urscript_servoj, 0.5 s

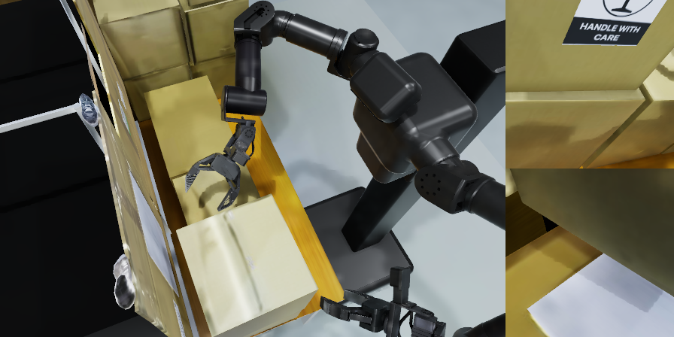R joints 79 -132 -76 -117 -75 27 -27, 581 -20 374, 77 47 -44, 64 -60 48, 103. L joints -27 119 -62 -113 21 -44 -11, 341 334 336, 49 -65 -58, -77 -1 -64, 103. Camera 596 441 1356, -18 -46 -87, -93 36 0
servoj([1.3836, -2.3118, -1.3274, -2.0402, -1.3042, 0.4639, -0.4645]) # right
rq_move(0) # right
servoj([-0.4734, 2.0811, -1.0768, -1.9711, 0.3690, -0.7693, -0.1875]) # left
rq_move(0) # left

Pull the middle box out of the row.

servoj([1.5062, -2.4607, -1.4429, -1.7948, -1.7760, 0.4601, -0.7873]) # right
servoj([-0.3290, 1.9362, -0.9691, -2.3428, 0.3782, -0.3044, -0.1874]) # left
